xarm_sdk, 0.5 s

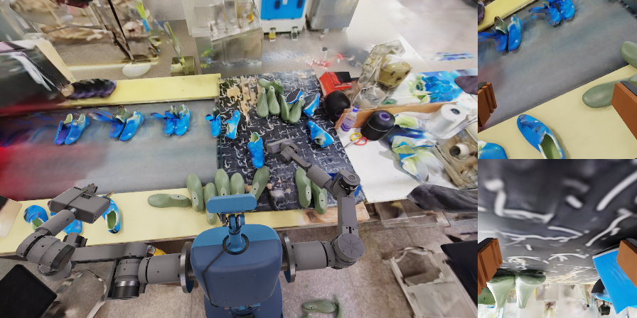R 688 -272 43, 64 19 -74, -29 96 0, 68. L 280 500 411, 78 -3 -63, -30 -89 -33, 68. Camera -81 -20 1138, 53 -2 -85, -8 -100 -3
right.set_servo_cartesian([688.2, -272.3, 42.5, -179.9, 42.1, -163.2])
right.set_gripper_position(850)
left.set_servo_cartesian([280.5, 499.8, 411.4, -152.3, -45.0, -39.1])
left.set_gripper_position(850)

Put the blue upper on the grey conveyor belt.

right.set_servo_cartesian([694.8, -251.2, 28.7, -179.9, 42.1, -163.7])
left.set_servo_cartesian([280.4, 499.9, 411.3, -152.4, -45.0, -39.1])
